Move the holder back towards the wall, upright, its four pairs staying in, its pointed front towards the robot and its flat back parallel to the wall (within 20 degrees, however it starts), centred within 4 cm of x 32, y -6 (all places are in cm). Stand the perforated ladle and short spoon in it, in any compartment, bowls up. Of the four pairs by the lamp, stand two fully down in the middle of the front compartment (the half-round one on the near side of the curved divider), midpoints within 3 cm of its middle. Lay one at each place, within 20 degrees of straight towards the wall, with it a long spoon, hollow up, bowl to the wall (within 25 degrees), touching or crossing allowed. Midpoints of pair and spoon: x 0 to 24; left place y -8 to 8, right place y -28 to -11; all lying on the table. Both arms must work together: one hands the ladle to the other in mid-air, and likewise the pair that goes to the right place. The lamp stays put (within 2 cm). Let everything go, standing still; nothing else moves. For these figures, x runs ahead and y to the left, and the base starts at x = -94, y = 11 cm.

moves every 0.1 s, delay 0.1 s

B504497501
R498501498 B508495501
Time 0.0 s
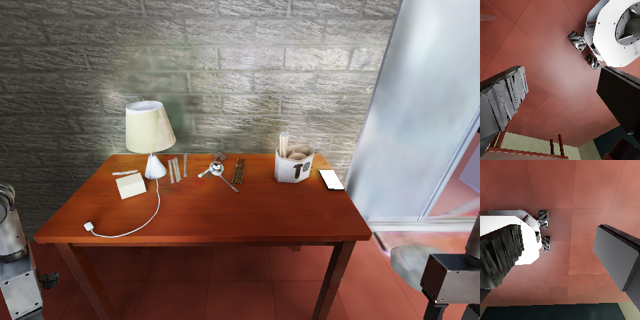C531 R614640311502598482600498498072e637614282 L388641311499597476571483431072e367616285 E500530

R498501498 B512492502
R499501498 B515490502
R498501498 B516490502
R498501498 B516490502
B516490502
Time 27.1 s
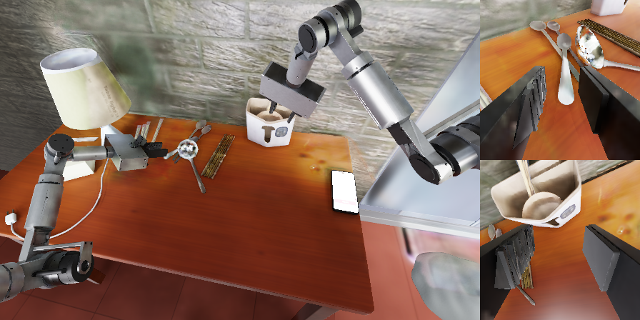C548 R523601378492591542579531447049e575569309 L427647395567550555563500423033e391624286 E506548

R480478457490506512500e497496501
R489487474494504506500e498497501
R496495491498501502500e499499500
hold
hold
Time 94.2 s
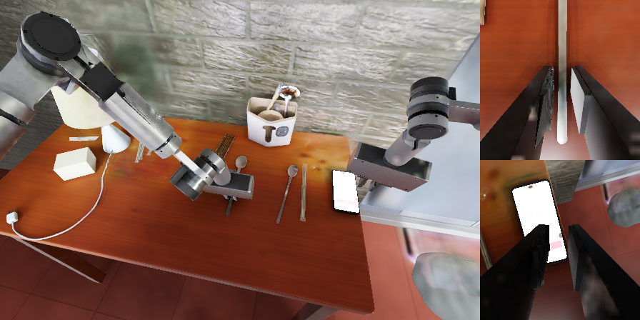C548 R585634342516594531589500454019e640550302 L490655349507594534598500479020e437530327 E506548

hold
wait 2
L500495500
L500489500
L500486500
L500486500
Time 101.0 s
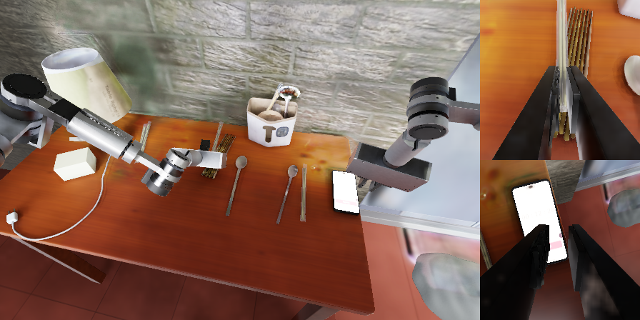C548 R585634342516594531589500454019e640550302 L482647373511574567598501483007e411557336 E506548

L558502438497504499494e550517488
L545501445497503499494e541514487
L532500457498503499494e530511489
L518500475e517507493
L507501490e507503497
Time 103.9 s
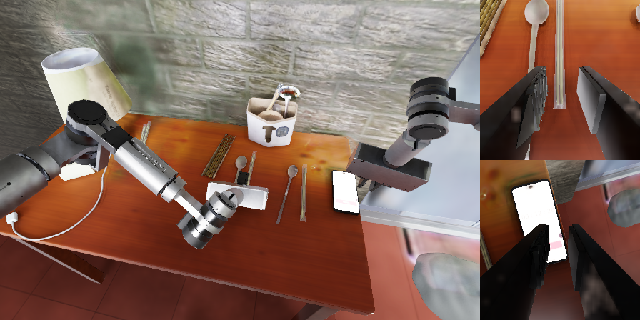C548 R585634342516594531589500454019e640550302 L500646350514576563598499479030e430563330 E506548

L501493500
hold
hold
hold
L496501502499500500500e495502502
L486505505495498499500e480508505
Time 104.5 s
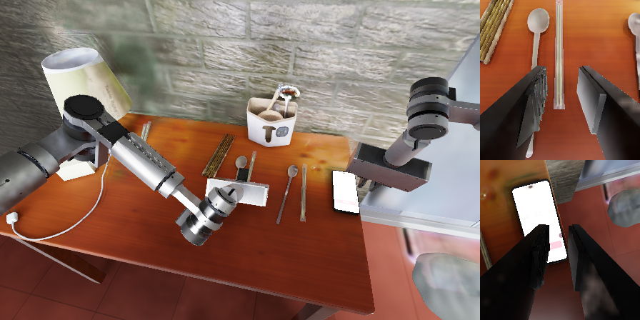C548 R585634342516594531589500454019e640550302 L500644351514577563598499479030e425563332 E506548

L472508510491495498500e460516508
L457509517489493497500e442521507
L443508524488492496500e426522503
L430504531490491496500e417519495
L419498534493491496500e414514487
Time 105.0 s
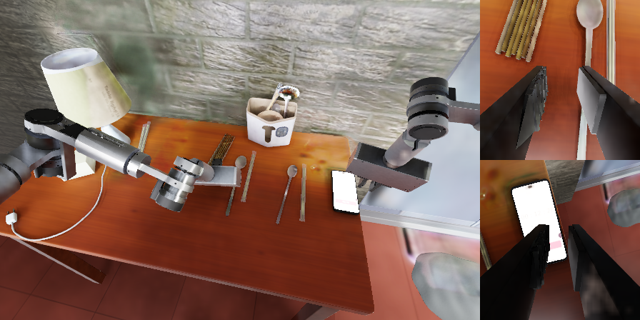C548 R585634342516594531589500454019e640550302 L470647364512587548599490492030e393571331 E506548

L413492535497491498500e417506479
L414487532500492500500e428499475
L423484526502494501500e440494474
L440485519503495501500e456492478
L464490510502497501500e475494486
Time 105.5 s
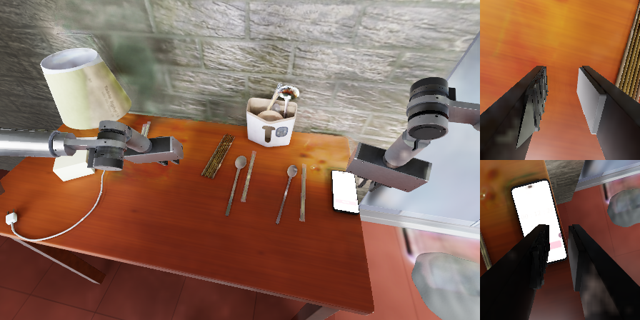C548 R584634342516594531589500454019e640550303 L432640379507586550599490504030e362572323 E506548

L486497503e491498495
L498500500
hold
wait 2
L485506512501498501500e494504494
L448517535505495504500e481510482
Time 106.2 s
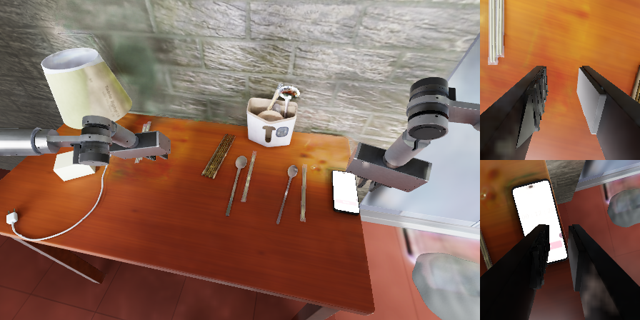C548 R585634342516594531589500454019e640550302 L428640381506586551599491504030e355571319 E506548

L415525545507493508500e473512472
L421522531504494509500e478509477
L464511510501497504500e491503490
L493503500
hold
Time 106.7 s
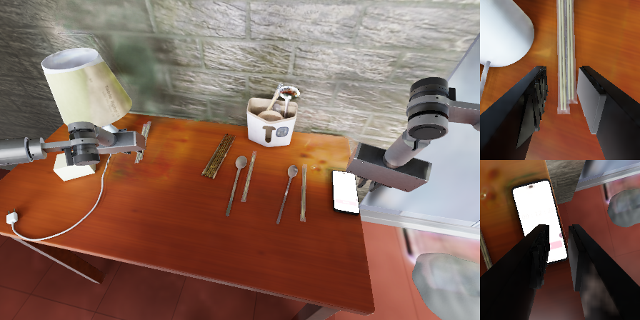C548 R585634342516594531589500454019e640550302 L401648395493582557599500511030e348575312 E506548

hold
hold
L501507504e504504502
L502520510e510511504
L502523509500499500500e512512504
L501512503e507506503
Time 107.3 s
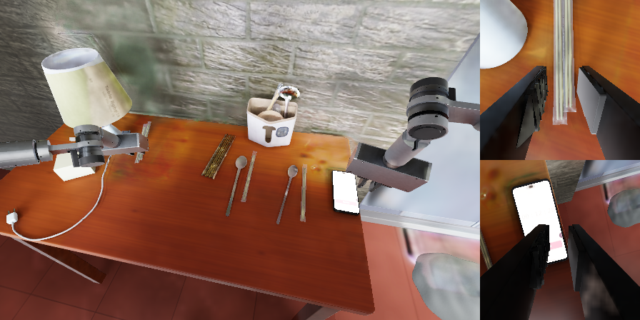C548 R585634342516594531589500454019e640550302 L401654398493581558599500512030e350577312 E506548

L501502500
hold
hold
hold
L500500500500500500470
L500500500500500500470
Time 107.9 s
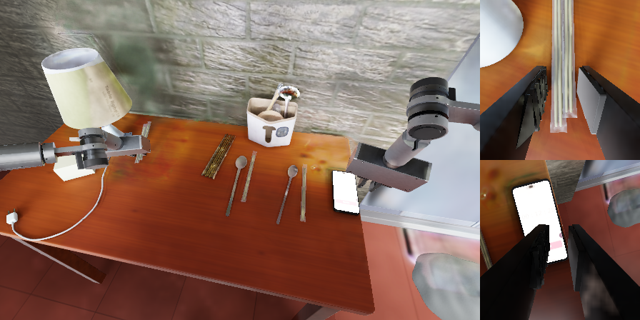C548 R585634342516594531589500454019e640550302 L402654398494581558599500512014e351578313 E506548

L500500500500500501487
L500500500500500501487
L500500500500500500487
L500501500
hold
L500494500
L500488500
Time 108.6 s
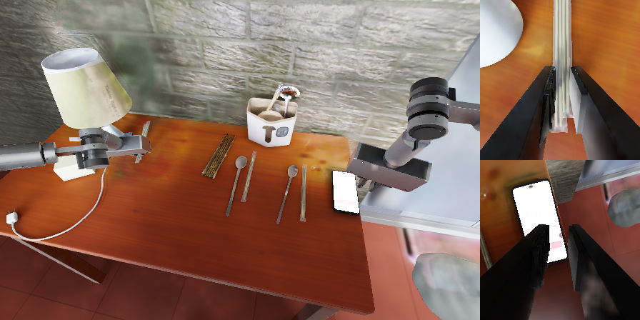C548 R585634342516594531589500454019e640550302 L402653398493582557599500512014e351577313 E506548

L500486501
L500486501
L501490500
L501496500
hold
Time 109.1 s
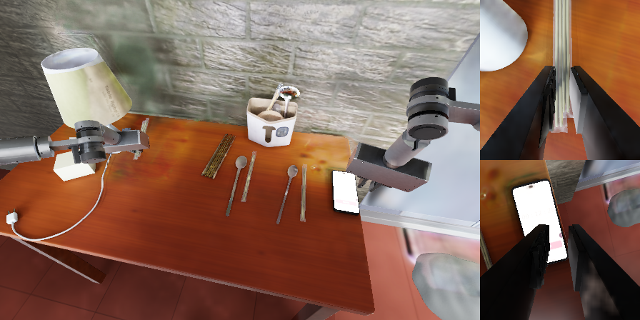C548 R585634342516594531589500454019e640550302 L402649398493582557599500512014e351576314 E506548

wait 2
L503499501500501500490e501499501
L512496502500505501490e504498505
L525491504500510503490e509497509
L536487505501515504490e513494514
L546482506502519505490e516491517
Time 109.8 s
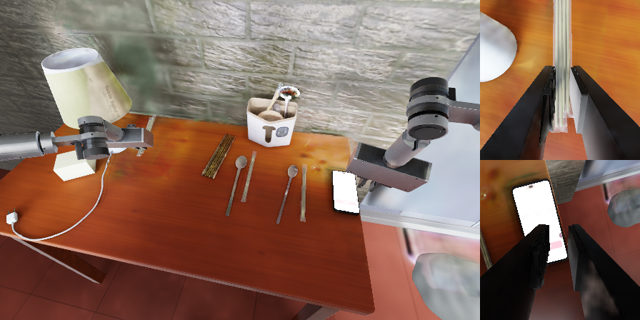C548 R585634342516594531589500454019e640550302 L414644400499581559600506494014e355572318 E506548

L553478505503522507490e520488520
L559472504504526509490e524484522
L561468502506528511490e526479523
L561464501507529513490e528475522
L559461499508531516490e530470521
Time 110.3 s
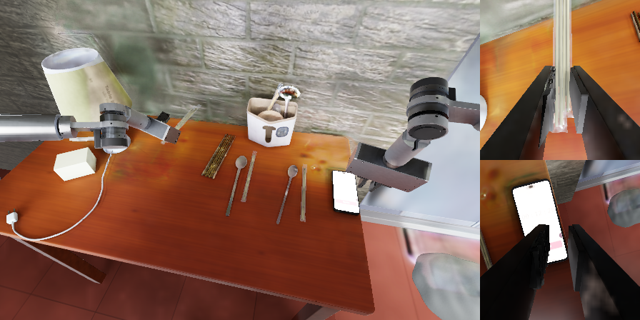C548 R585634342516594531589500454019e640550302 L446628400514577563579530446014e368561328 E506548

L557458498510531517490e530465519
L551456497511530519490e530461516
L544455497512529520490e529457512
L537454497513528521490e526455508
L530454497514526523490e525453503
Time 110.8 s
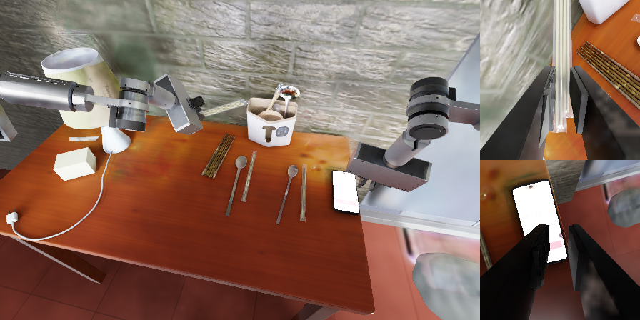C548 R585634342516594531589500454019e640550302 L470605397522570568521565427014e383540334 E506548

L524455498514523523490e524453499
L517457499513521522490e520455495
L510457501513518522490e516455491
L505459502512515521490e514458489
L502462502511513519490e511462487
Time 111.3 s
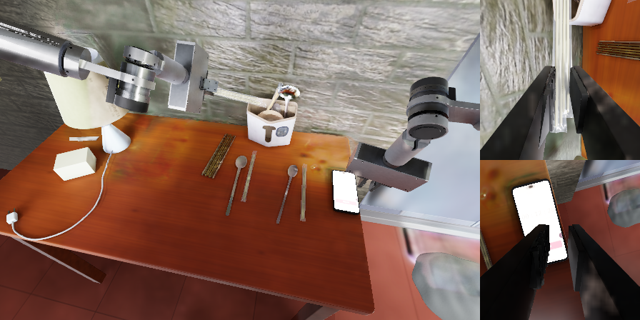C548 R585634342516594531589500454019e640550302 L476583397520561576465577447014e392518332 E506548

L498465503510510517490e508467487
L496470503508507514490e506472487
L497476502507506511490e504478489
L497482502505504508490e503485492
L498490501502502504490e502491495
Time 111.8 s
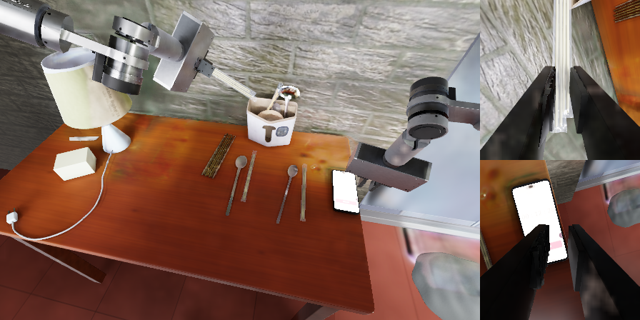C548 R585634342516594531589500454019e640550302 L475571397517555582444573462014e395506327 E506548

L499496500e501497498
hold
hold
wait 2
L506502501502502503490e508499500
L520504503506507510490e526495498
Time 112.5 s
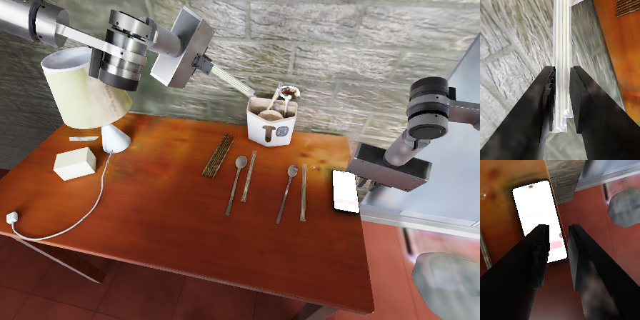C548 R585634342516594531589500454019e640550302 L477570397517554583439571466014e403503324 E506548

L538507505511514518490e546492495
L552509504516520526490e563492489
L559511501519523531490e573495482
L561512498521524534490e575499475
L558511494522524534490e571504470
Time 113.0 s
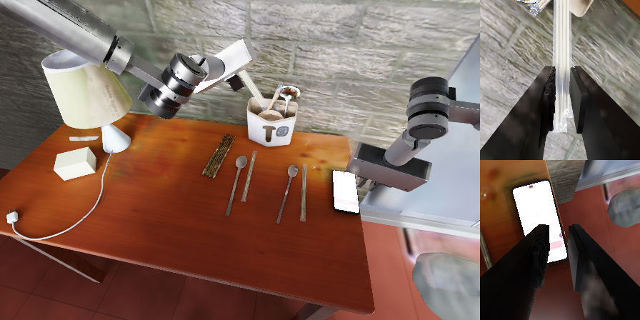C548 R585634342516594531589500454019e640550302 L504575398526538589408536512014e427502317 E506548

L550510492520522531490e559507469
L538507492516517525490e544508474
L522504495509509514490e526506483
L508501499503503505490e510503494
hold
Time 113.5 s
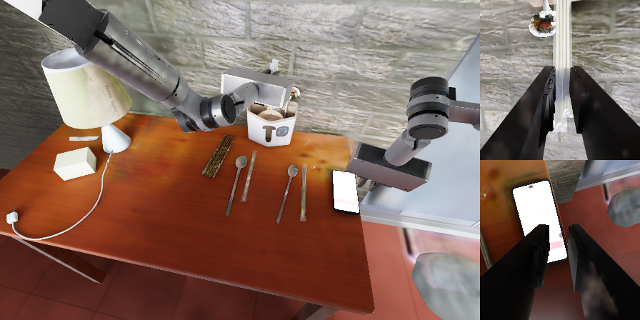C548 R585634342516594531589500454019e640550302 L521578394537528589408496540014e450506307 E506548

hold
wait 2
L502521506498500500490e504514508
L505568516492500502490e512544522
L503603518488500503490e514567527
L500586510491500502490e509557520
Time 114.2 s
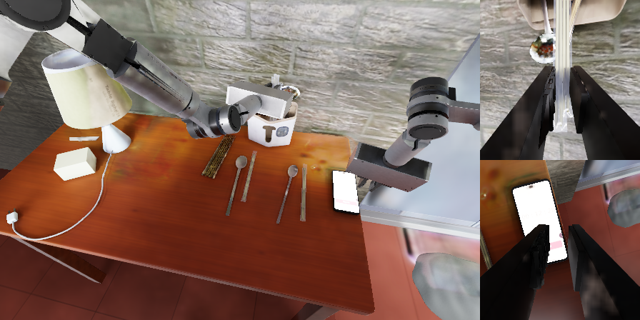C548 R585634342516594531589500454019e640550302 L522606400537538585409497541014e453517311 E506548

L498539502496500502490e503526508
L499507500
hold
hold
hold
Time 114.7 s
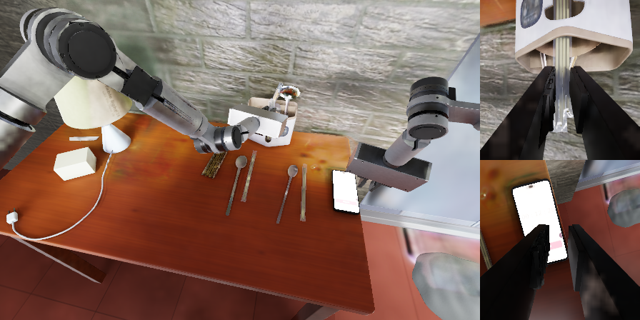C548 R585634342516594531589500454019e640550302 L522612401536540584409497541014e454527315 E506548

L500501500500500500514
L501501500500500500508
hold
hold
hold
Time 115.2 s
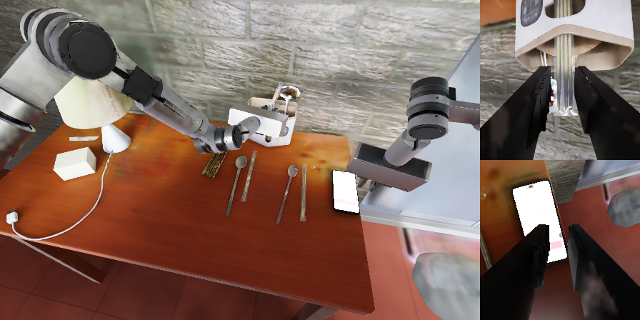C548 R585634342516594531589500454019e640550302 L522612401536540584409497541022e454525314 E506548

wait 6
L498498495e499495499
L493492484e498485496
L488486471e496474493
L487482464e495470490
L488482466e494472490
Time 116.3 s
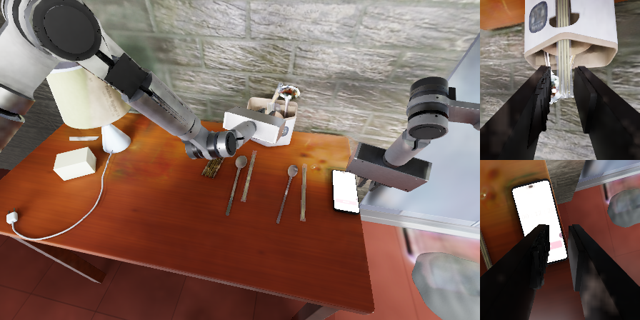C548 R585634342516594531589500454019e640550302 L517608389536540584409496541022e453519312 E506548

L492488477e496482493
L497495491e498493497
L500498499
hold
hold
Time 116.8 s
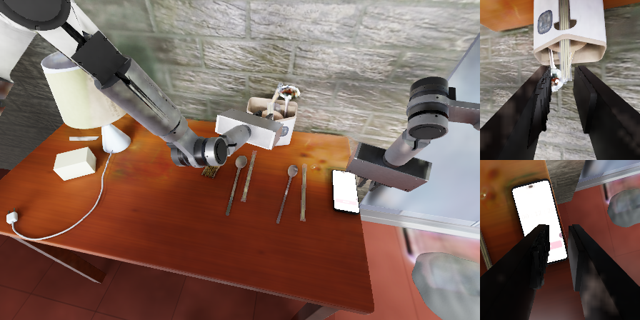C548 R585634342516594531589500454019e640550302 L516604383537540584409496542022e452512310 E506548

hold
hold
hold
hold
hold
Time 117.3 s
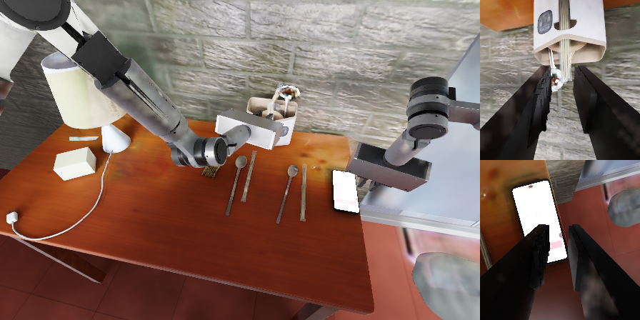C548 R585634342516594531589500454019e640550302 L516604383537540584409496542022e452512310 E506548

hold
hold
hold
hold
hold
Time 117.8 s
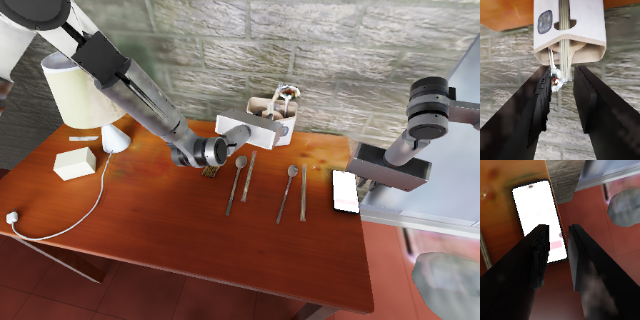C548 R585634342516594531589500454019e640550302 L516604383537540584409497541022e452512310 E506548

done
